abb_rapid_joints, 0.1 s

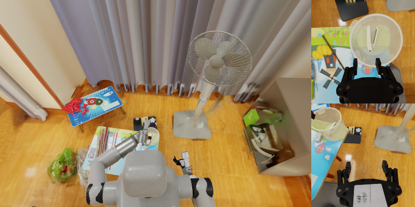R joints -57 15 1 -126 9 13 0, 264 -227 186, 81 13 -57, 16 -99 1, 70. L joints -39 16 67 -85 -99 41 67, 446 19 151, 38 -8 -92, -21 -98 -1, 41. Camera -103 -13 1482, 55 -4 -84, -5 -100 1
T_ROB_R: MoveAbsJ [-57.3,15.1,0.6,-126.5,8.8,13.3,-0.4], vmax, fine, tool0;
T_ROB_R: g_MoveTo 69.8;
T_ROB_L: MoveAbsJ [-38.6,15.5,66.7,-84.7,-99.5,40.6,67.5], vmax, fine, tool0;
T_ROB_L: g_MoveTo 40.7;

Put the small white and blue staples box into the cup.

T_ROB_L: MoveAbsJ [-32.8,20.4,67.1,-92.5,-96.2,33.7,70.0], vmax, fine, tool0;
T_ROB_L: g_MoveTo 39.7;
